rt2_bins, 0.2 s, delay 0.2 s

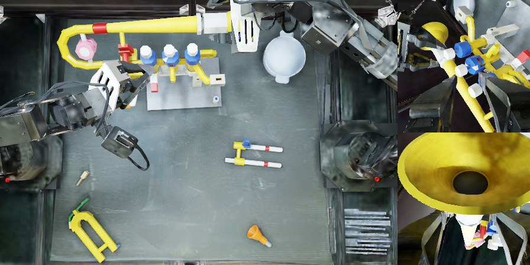R 282 -46 272, 19 45 -87, -97 -5 -24, 53. L 155 85 310, 44 -69 -57, -31 47 -82, 29. Camera 1 -5 857, 8 -2 -100, 0 -100 2

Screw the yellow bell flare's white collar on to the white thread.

0 128 128 128 128 128 127 212 128 128 128 128 128 128 137
